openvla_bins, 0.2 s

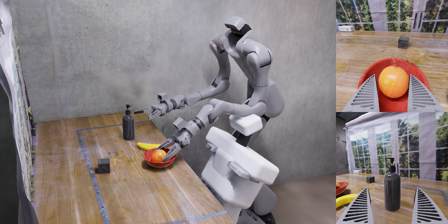R -154 18 2049, -69 26 -67, -72 -23 65, 118. L -38 219 1699, -75 63 -19, -46 -30 84, 86. Camera 838, 0 -94 -34

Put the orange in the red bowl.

128 128 128 128 128 128 254 133 115 126 128 128 128 194
